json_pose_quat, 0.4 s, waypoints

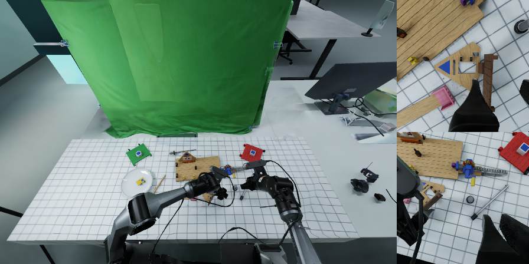R 255 -261 200, 46 14 -88, 27 -96 -1, 18. L 250 -107 98, 22 -15 -96, -52 -85 1, 59. Camera -58 -43 899, 65 2 -76, 2 -100 -1
{"right": {"position": [0.255, -0.261, 0.200], "rotation": [0.038, -0.960, -0.129, -0.245], "gripper": 0.018}, "left": {"position": [0.250, -0.107, 0.098], "rotation": [0.040, 0.954, -0.269, 0.129], "gripper": 0.059}}

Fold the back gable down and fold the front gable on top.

{"right": {"rotation": [0.038, -0.960, -0.129, -0.244]}, "left": {"position": [0.257, -0.108, 0.076], "rotation": [0.037, 0.955, -0.265, 0.126], "gripper": 0.020}}
